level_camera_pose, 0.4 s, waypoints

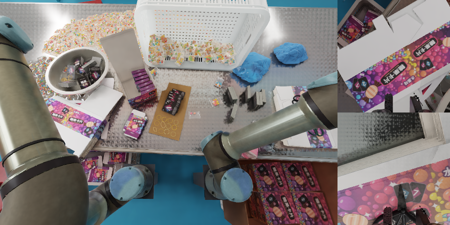R 789 758 359, -35 93 12, -36 -1 -93, 27. L -534 513 266, 0 100 0, -57 0 82, 20. Camera 852, -1 93 37, 100 2 0
R697690340465593512464499407027 L367628316500600500443500582020

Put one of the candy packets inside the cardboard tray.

R698683339466593513464499407028 L367628316500600500443500582019
